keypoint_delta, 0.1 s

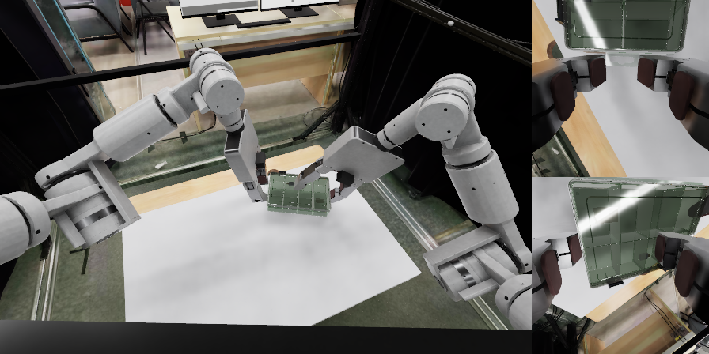R 162 652 482, -39 90 18, -90 -42 13, 101. L -1 672 497, 24 97 7, -9 9 -99, 40. Base. Head 0 50. Camera 737, 1 77 64, 100 -1 0

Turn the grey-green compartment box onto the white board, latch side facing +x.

R507501511498499503497500489 L508500498502499509495500500 B500500500 E500499
